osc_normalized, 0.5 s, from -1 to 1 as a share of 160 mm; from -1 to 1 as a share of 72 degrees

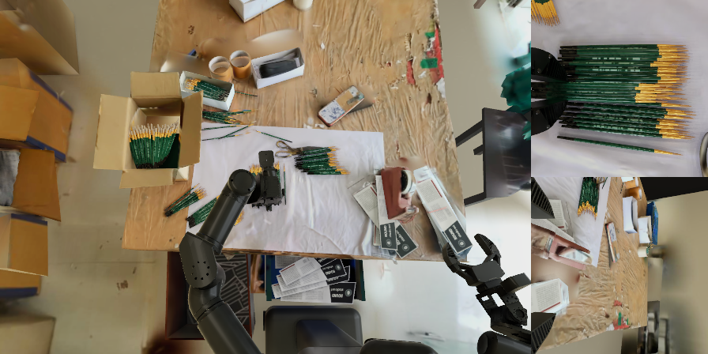R 369 -339 208, 93 25 -27, 26 -97 -1, 94. L 510 226 39, -1 1 -100, 8 -100 -1, 20. Camera 267 240 1149, 29 0 -96, 0 -100 0

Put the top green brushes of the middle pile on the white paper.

[0.000, 0.000, 0.000, 0.000, 0.000, 0.000, -1.00, -0.571, -0.537, 0.035, -0.003, -0.001, -0.078, 0.62]
